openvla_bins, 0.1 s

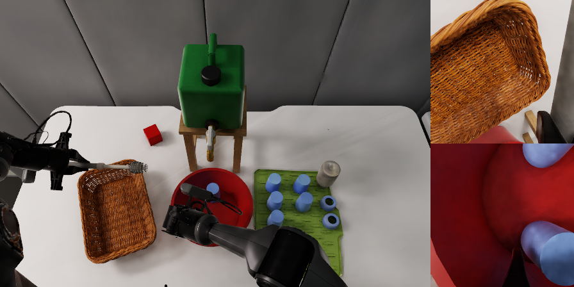R -46 221 858, 14 26 95, 93 30 -22, 55. L -354 59 833, 42 23 88, 6 -97 22, 14. Camera 896, -2 -54 -84

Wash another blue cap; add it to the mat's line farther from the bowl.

128 128 128 128 128 128 143 128 128 128 128 128 128 0
